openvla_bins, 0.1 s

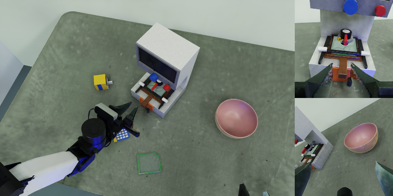R 271 239 535, 0 -74 67, 83 38 41, 88. L -50 30 718, 58 -58 57, 81 48 -34, 25. Camera 787, -1 -42 -91

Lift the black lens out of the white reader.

128 128 128 128 128 128 255 136 122 134 130 126 131 71
